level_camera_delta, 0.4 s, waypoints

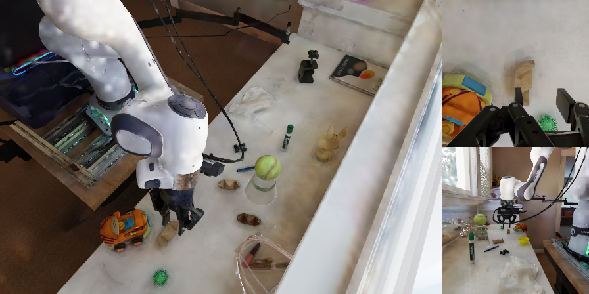R -117 686 244, -17 94 -30, 87 0 -50, 44. Camera 745, 0 82 57, 100 0 0

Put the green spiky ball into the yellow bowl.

R476468395532509481514
